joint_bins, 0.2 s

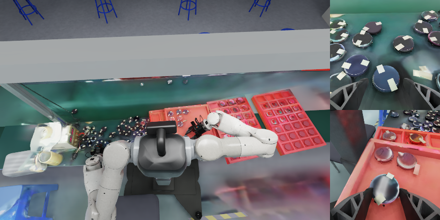R joints 12 1 -50 -120 24 -12 53, 177 -184 105, -22 67 -71, 95 31 0, 38. L joints 158 -73 -126 -118 -27 14 -21, 167 418 27, 70 0 -71, 0 -100 0, 51. Camera -195 0 1253, 46 -3 -89, -6 -100 0

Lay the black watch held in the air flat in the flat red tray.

127 128 127 128 127 128 127 0 123 125 128 130 133 129 124 159
